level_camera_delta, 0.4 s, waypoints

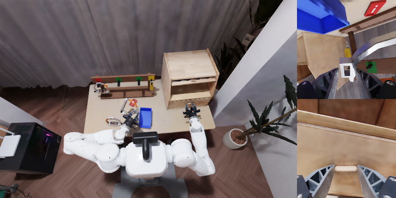R 360 1244 653, -7 21 98, 98 -17 11, 40. L -119 1155 541, 44 19 88, -87 -18 47, 26. Camera 1333, -1 87 50, 100 1 0

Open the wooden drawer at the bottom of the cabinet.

R504499465500500500460 L500500500500500500474
